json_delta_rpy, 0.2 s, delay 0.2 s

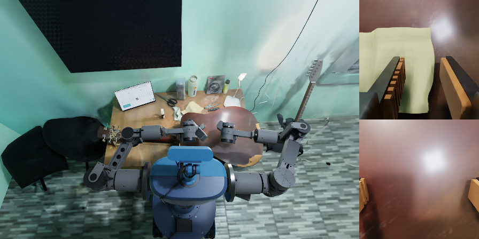R 366 -270 155, 28 -22 -93, -62 -79 0, 68. L 355 -87 173, 25 -29 -92, -76 -65 0, 23. Camera -173 29 1311, 48 1 -88, 2 -100 0

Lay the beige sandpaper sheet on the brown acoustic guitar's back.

{"right": {"position": {"x": -0.1, "y": 0.4, "z": 0.0}}, "left": {"position": {"x": -1.6, "y": 0.7, "z": 5.5}, "grip": 0.58}}
